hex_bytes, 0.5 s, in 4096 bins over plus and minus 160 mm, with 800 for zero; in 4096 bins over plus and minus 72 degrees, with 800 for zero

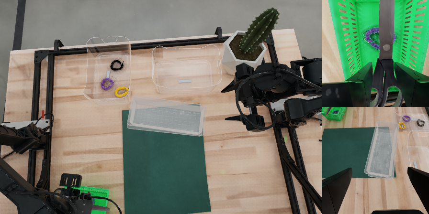R 189 708 225, -68 73 -5, -6 1 100, 80. L -296 894 -60, -2 100 -1, -9 -1 -100, 29. Camera 966, -1 96 29, 100 1 0

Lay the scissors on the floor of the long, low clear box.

80080080080080080000085E7AF64D8037FD7FDFFF
